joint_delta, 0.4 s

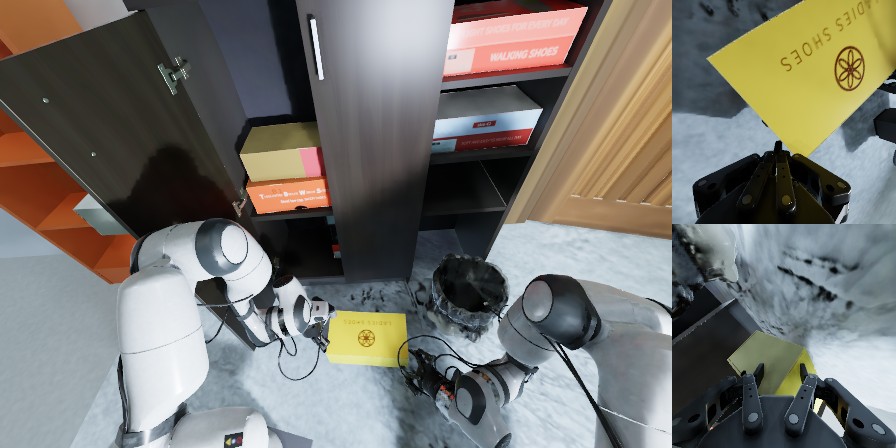R joints -6 65 15 -135 145 114 -66, 377 -49 153, 58 65 -50, -79 27 -56, 62. L joints 22 47 -19 -141 -12 171 49, 345 246 174, -21 -30 -93, -44 -82 37, 0. Camera 48 2 1218, 64 25 -73, 24 -96 -12

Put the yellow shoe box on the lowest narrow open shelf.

R484356561408492553545501 L530362404439453429456499
